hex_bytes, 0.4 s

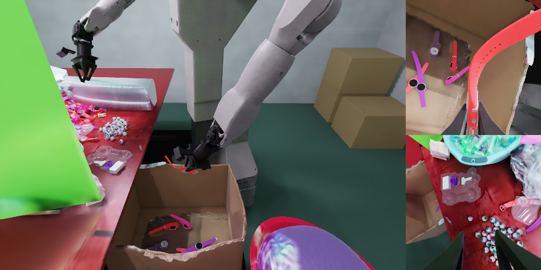R -508 341 930, 8 78 -63, -84 39 38, 32. L -59 594 638, -55 82 13, -29 -34 90, 10. Base. Camera 633, 0 56 83, 100 0 0

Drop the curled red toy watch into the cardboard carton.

800800800800800800A537905CE8CF8AF7C7820F3F800800800
